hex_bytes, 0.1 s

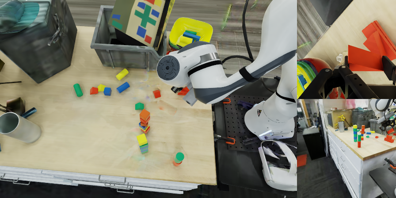R 174 721 461, 37 84 41, -63 55 -55, 57. Camera 824, 0 89 46, 100 0 0

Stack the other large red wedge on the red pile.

7F77FE7F97C779B8B2CFA
